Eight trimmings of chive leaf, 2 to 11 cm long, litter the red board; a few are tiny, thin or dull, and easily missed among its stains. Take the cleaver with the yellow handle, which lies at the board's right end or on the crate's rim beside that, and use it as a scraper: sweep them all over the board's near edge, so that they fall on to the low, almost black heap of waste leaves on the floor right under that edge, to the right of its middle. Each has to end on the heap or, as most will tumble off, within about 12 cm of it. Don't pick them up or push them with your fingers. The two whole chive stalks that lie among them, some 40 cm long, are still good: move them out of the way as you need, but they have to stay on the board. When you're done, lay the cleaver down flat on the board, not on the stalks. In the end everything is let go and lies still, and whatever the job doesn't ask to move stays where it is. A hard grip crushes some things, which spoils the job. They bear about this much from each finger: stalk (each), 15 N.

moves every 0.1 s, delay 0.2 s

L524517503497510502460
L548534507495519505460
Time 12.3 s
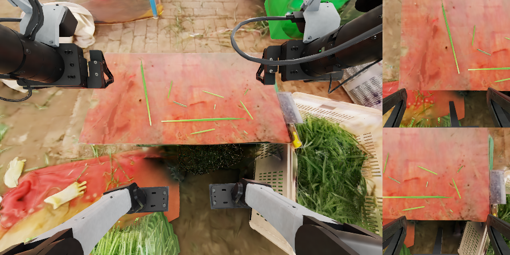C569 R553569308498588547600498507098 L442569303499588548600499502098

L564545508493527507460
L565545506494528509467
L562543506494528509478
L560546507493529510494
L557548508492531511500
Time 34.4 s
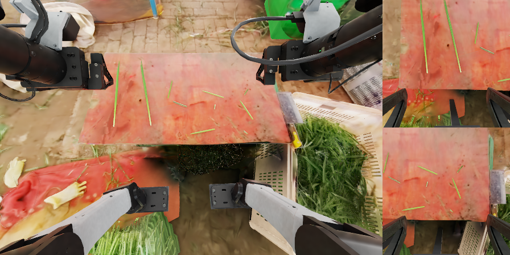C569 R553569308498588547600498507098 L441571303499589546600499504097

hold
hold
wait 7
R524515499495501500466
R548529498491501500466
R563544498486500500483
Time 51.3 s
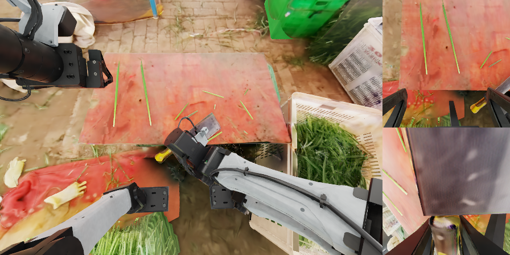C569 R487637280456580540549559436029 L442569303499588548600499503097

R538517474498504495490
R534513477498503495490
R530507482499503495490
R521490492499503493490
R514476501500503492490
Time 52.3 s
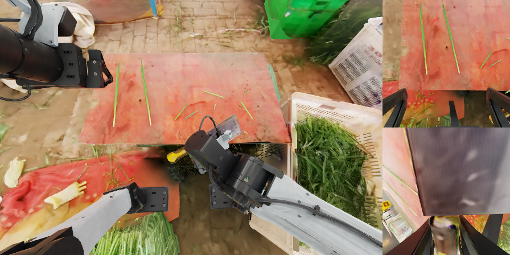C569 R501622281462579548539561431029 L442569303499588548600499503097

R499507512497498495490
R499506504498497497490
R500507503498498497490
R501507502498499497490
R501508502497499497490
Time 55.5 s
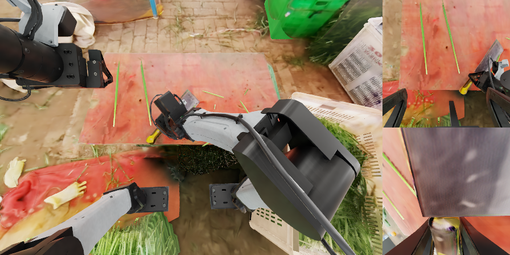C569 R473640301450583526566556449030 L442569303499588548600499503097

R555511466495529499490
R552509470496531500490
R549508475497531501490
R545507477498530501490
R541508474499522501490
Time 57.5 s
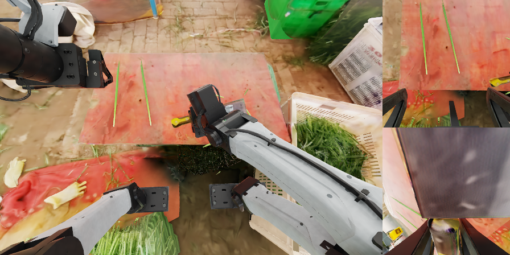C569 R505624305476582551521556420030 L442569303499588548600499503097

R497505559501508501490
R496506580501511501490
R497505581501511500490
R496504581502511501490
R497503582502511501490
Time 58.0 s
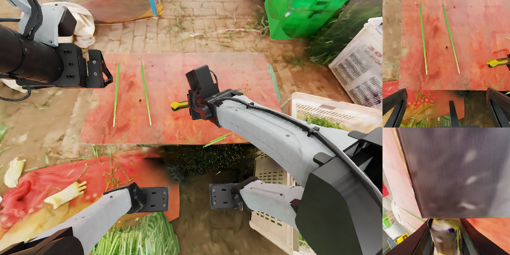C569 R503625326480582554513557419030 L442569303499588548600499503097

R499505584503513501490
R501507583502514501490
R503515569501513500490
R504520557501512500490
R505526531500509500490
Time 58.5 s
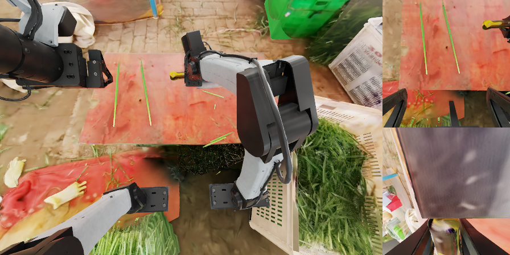C569 R500628362485580559501560420030 L442569303499588548600499503097

R505529512500507500490
R505530498497505500490
R506532491495504500490
R507535478492503499490
R508537468490503499490
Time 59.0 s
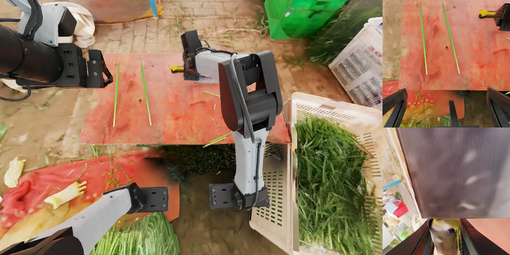C569 R500636375488578561495561421030 L442569303499588548600499503097

R507531453491501499490
R505522441493500500490
R505522428491499500490
R502520425491497500490
R498518424492495500490
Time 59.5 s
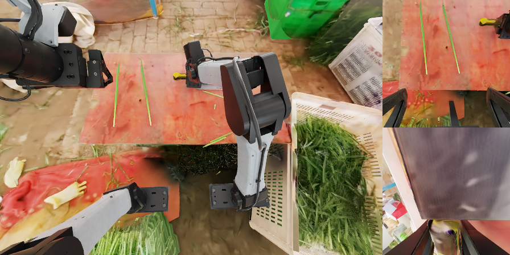C569 R503640366488578561495561421030 L442569303499588548600499503097

R498518423493494500490
R499517424493493500490
R500516425493493500490
R501516426493492500490
R501515426493492500490
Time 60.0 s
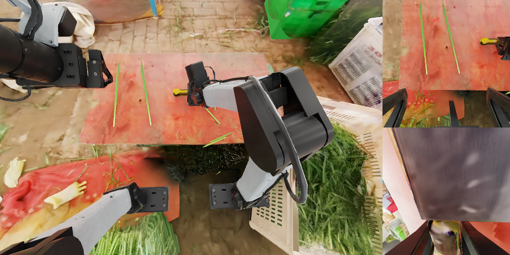C569 R504640343484579560499560420030 L442569303499588548600499503097

R502515426494491500490
R503514427494491501490
R504514428494490501490
R505513429495490500490
R506513431495490501490
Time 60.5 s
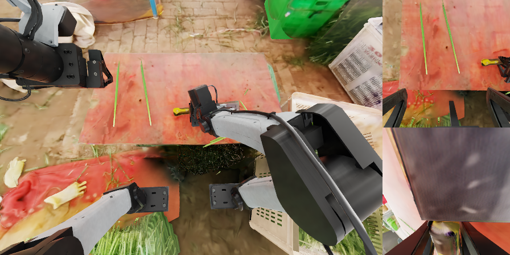C569 R504640320478579557507560420030 L442569303499588548600499503097

R507512435494491502490
R507511440494491504490
R505509445495492506490
R504509447496493505490
R504509448496494504490
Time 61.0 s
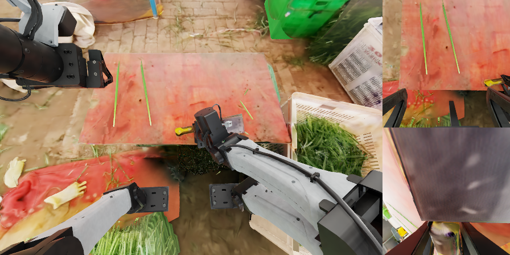C569 R507639300470578554514560421030 L442569303499588548600499503097

R504502457496496503490
R505495468496499503490
R503477488498501501490
R502462503499501499490
R503457539502503500490
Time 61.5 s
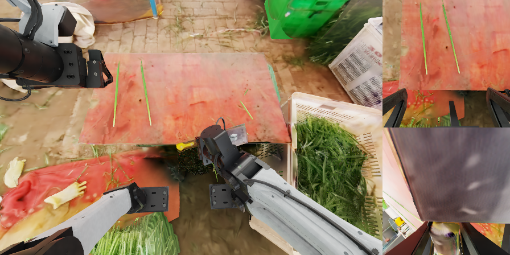C569 R509637285464579550518558421030 L442569303499588548600499503097

R507461567505505501490
R510481563503503498490
R508498544499499497490
R502501521499497499490
R498499509500496500490
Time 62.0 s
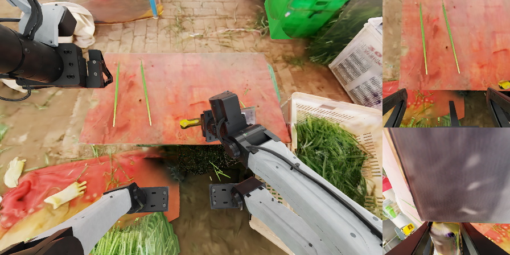C569 R513623304470579554511559420030 L442569303499588548600499503097

R496498501501496501490
R496498500
R497499500
R497499500
R498499500
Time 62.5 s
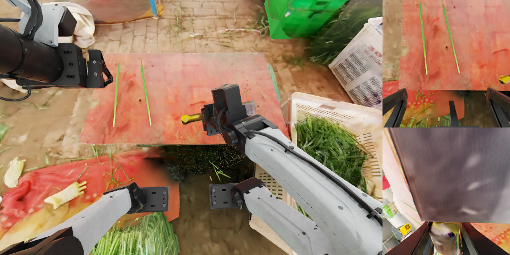C569 R513624307470579553514559420030 L442569303499588548600499503097

hold
hold
hold
hold
R507503528500502500490
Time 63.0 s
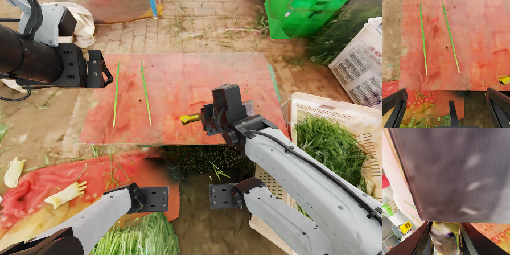C569 R513623307468579553514559421030 L442569303499588548600499503097

R513505557501504499490
R517506577501505499490
R517505578502504499490
R516505577502503499490
R516505577502503499490
R516507577502503499490
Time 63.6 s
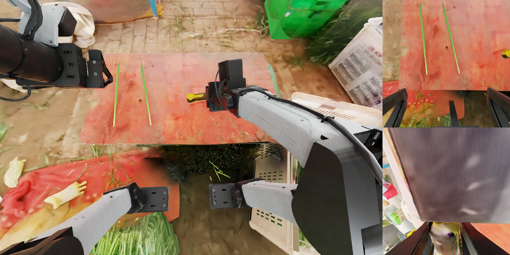C569 R519626334474578557508560421030 L442569303499588548600499503097

R516509578502503500490
R513516563501503500490
R510522547
R505528522
R501528508499500502490
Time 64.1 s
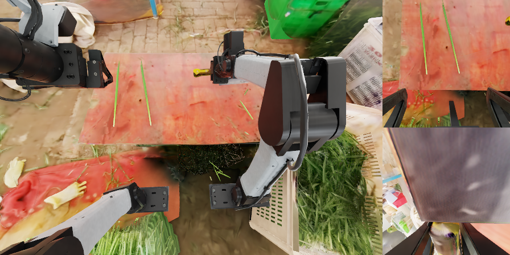C569 R526630367478576561503563423030 L442569303499588548600499503097

R499528495496500502490
R498531488493500502490
R499535475490501502490
R500537466489502502490
R502529452490502502490
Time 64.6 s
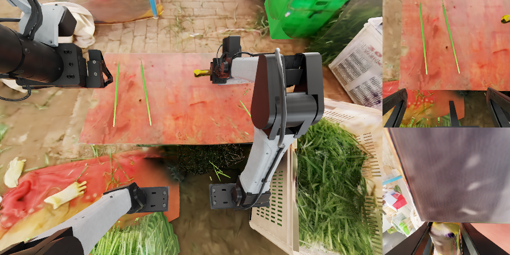C569 R527638372477576561503563422030 L442569303499588548600499503097

R504522439491504503490
R505523426489504503490
R505521425490504503490
R505519426491504503490
R505518427491504503490
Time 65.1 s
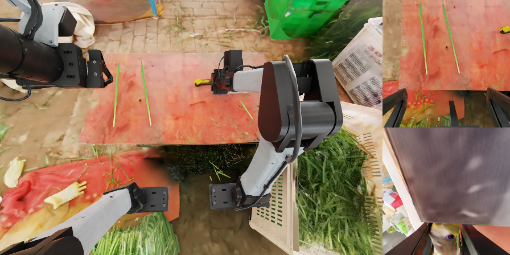C569 R528640359477576561502563422030 L442569303499588548600499503097

R505517427492505503490
R506517428492505503490
R506516428492505503490
R506516429493505503490
R505515430493505503490
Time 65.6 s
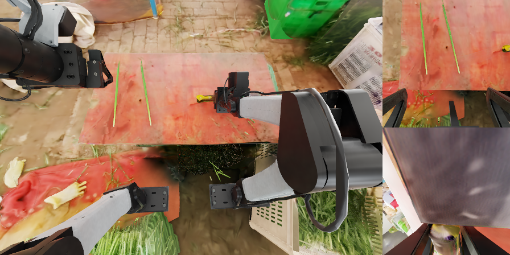C569 R530640336477576561500562422030 L442569303499588548600499503097

R505515431493505503490
R505514433494505503490
R505514436494505503490
R504514441494505502490
R504513446495504502490
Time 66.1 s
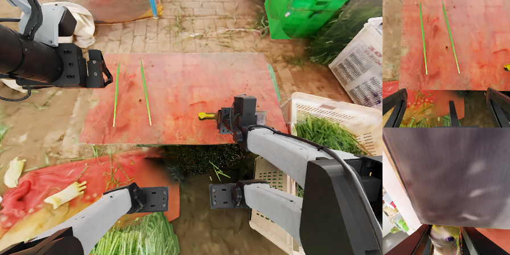C569 R532640314477576561497562422030 L442569303499588548600499503097

R504511452495504502490
R503508458496504502490
R502491473497503501490
R501475487497502500490
R491465513495498500490
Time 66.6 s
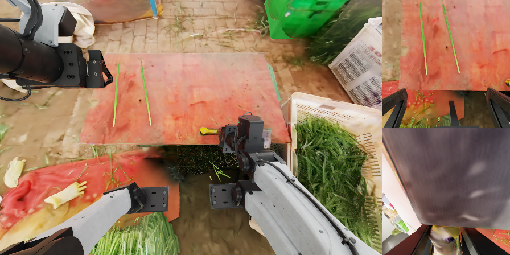C569 R533640296478577559494560420030 L442569303499588548600499503097

R481454540496494500490
R467466558492488499490
R458488559485483499490
R453502561481480498490
R451505561481478498490
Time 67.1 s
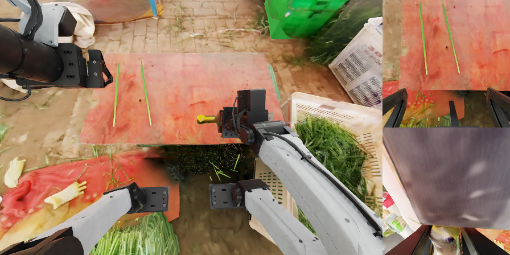C569 R527626308475583549500551414030 L442569303499588548600499503097

R449506564483476497490
R449508564484475497490
R450511564485474496490
R451513563485474495490
R461511547489479497490
